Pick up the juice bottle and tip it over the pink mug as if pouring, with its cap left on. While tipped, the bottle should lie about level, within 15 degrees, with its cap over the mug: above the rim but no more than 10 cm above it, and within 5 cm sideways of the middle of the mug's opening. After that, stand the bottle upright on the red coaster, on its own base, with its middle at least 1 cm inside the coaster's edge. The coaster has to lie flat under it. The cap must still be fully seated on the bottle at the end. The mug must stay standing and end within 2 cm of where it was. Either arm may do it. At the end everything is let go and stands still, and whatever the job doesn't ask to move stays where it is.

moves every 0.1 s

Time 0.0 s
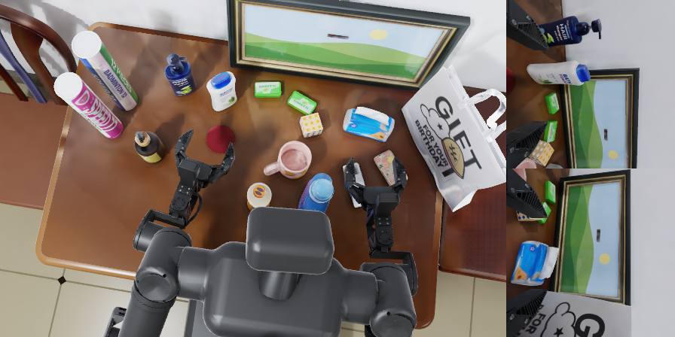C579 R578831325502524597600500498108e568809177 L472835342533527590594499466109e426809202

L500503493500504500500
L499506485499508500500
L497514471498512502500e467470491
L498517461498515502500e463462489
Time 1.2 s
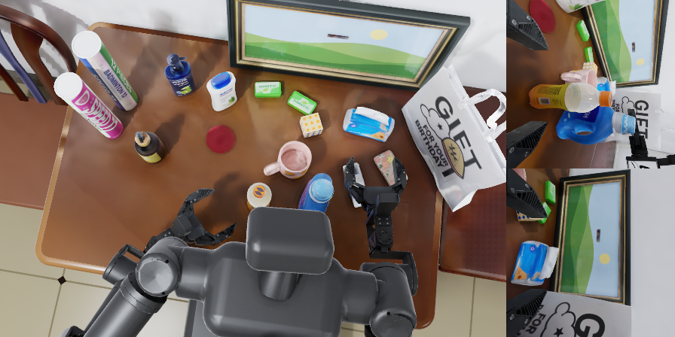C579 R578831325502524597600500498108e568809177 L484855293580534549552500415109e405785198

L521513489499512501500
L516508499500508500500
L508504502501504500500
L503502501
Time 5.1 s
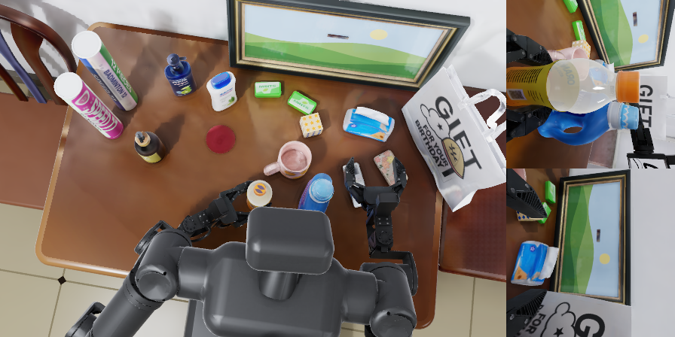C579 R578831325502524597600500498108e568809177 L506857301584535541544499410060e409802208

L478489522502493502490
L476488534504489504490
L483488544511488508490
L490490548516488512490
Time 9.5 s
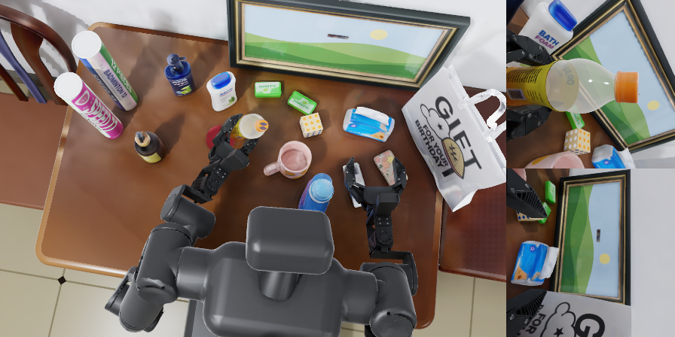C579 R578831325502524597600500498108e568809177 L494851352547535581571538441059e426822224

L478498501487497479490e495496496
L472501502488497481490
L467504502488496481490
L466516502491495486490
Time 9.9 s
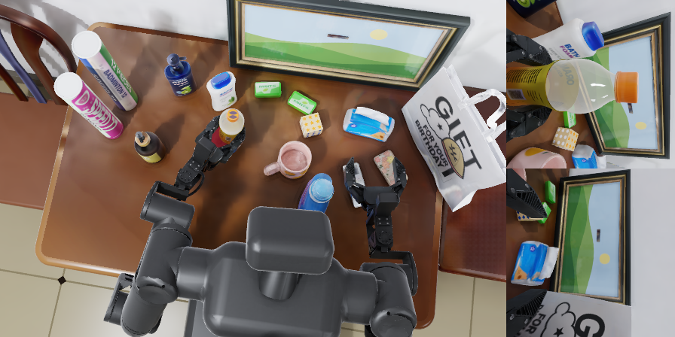C579 R578831325502524597600500498108e568809177 L484852353554535576580506440059e425821222

L466525503495494492490e490495497
L479529500497497496490e486495502
L488529499
L498522499
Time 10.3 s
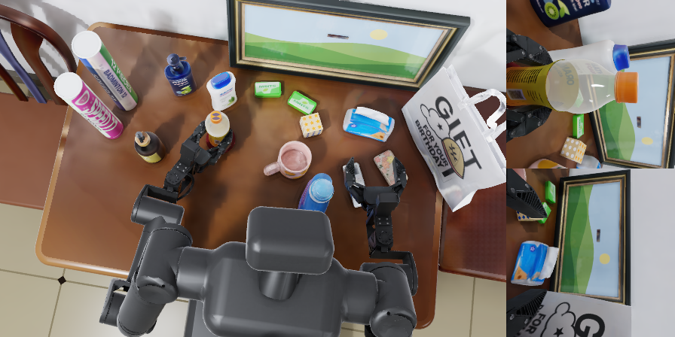C579 R578831325502524597600500498108e568809177 L476862353553535577583500444059e423820222

L500516500
L502508500e493498504
L502505500e491497504
L502502499
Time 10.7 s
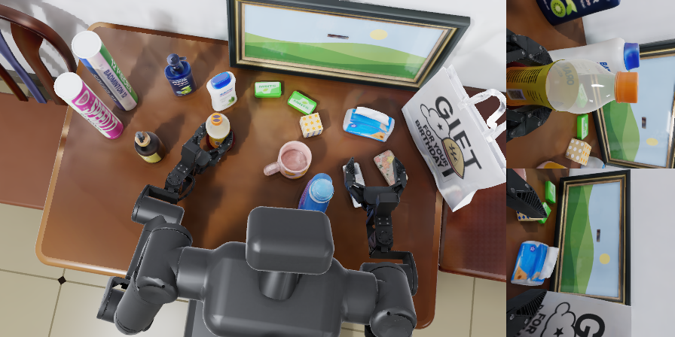C579 R578831325502524597600500498108e568809177 L476867353553535577583500444059e421820224

hold
hold
hold
L500501499500500500535
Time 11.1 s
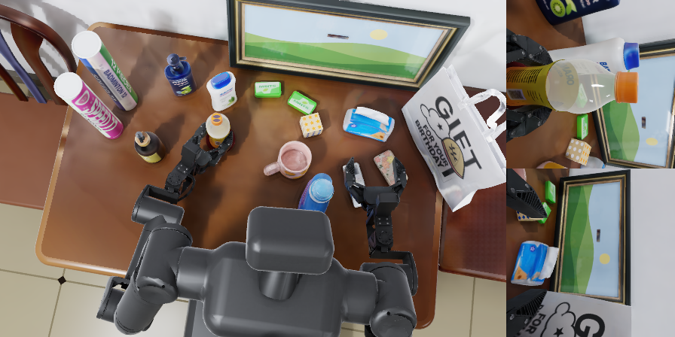C579 R578831325502524597600500498108e568809177 L476867353553535577583500444062e421820224

L500501499500500500535
L500501499500500500529
L500501500500500500512
L497498495
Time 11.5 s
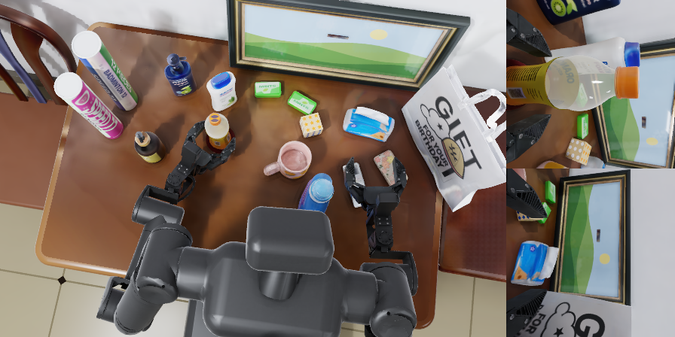C579 R578831325502524597600500498108e568809177 L476867353553535577582500443093e421819223

L494495491
L487488482
L482484475e483479476
L480483472e483475473
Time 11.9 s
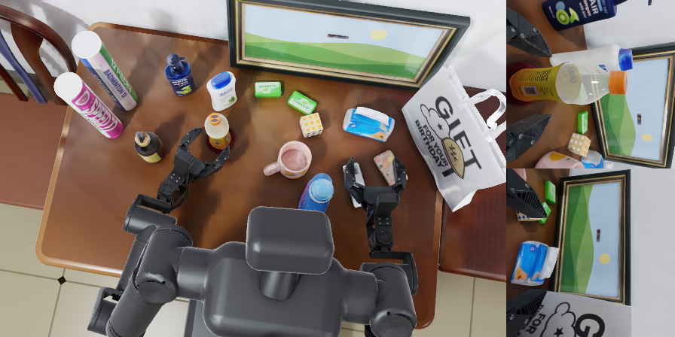C579 R578831325502524597600500498108e568809177 L471862345553535577583499444093e417814216

L480483471
L484485477
L488489483
L494494492
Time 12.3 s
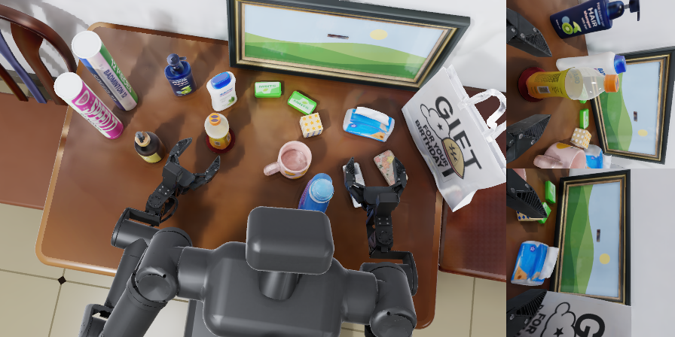C579 R578831325502524597600500498108e568809177 L465857337553535577583500444093e414806208

L498498498
hold
hold
hold
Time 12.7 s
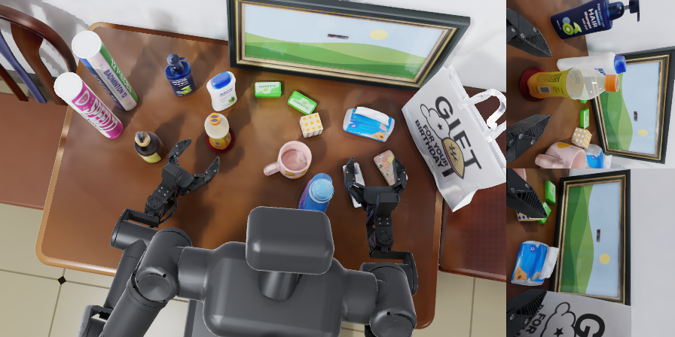C579 R578831325502524597600500498108e568809177 L465857337553535577583500444093e414806208

hold
hold
hold
hold
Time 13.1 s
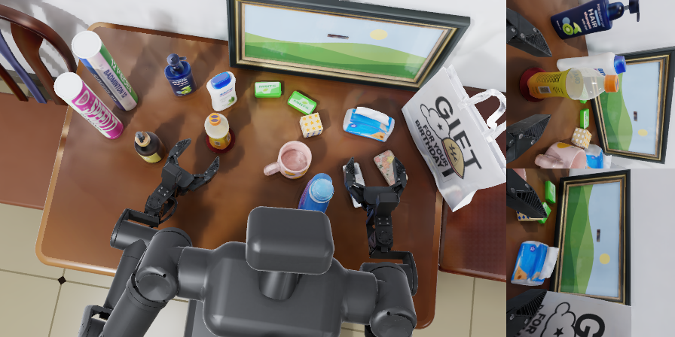C579 R578831325502524597600500498108e568809177 L465857337553535577583500444093e414806208

hold
hold
hold
hold
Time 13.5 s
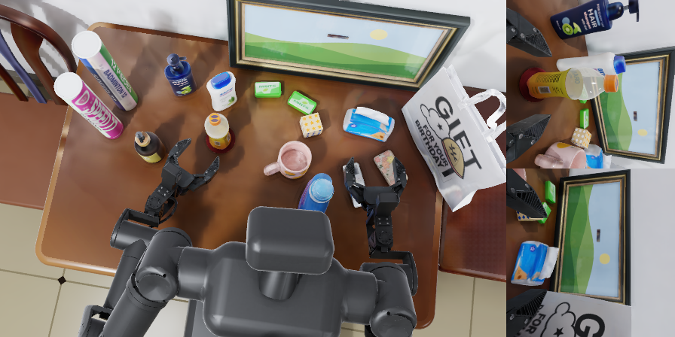C579 R578831325502524597600500498108e568809177 L465857337553535577583500444093e414806208

done
